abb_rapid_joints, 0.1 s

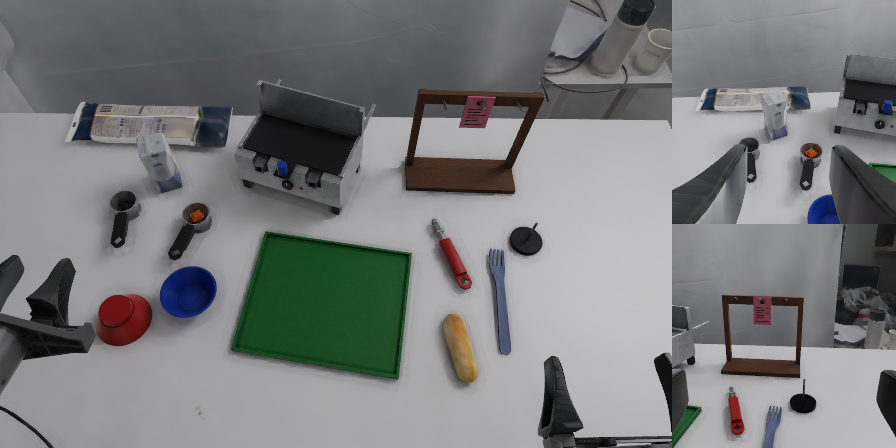R joints 16 0 0 2 8 -3, 188 -292 221, 100 3 -1, 3 -100 1, 105. L joints -4 38 -29 7 12 -6, 267 277 276, 96 -5 -27, -6 -100 -5, 42. Camera 39 -18 722, 54 0 -84, 0 -100 0
T_ROB_R: MoveAbsJ [16.0,-0.2,-0.3,2.3,8.3,-3.5], vmax, fine, tool0;
T_ROB_R: g_MoveTo 105.2;
T_ROB_L: MoveAbsJ [-4.3,37.6,-29.4,6.6,11.7,-6.2], vmax, fine, tool0;
T_ROB_L: g_MoveTo 42.2;

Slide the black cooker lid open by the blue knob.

T_ROB_L: MoveAbsJ [-10.6,57.7,-44.7,9.4,13.2,-10.6], vmax, fine, tool0;
T_ROB_L: g_MoveTo 34.4;
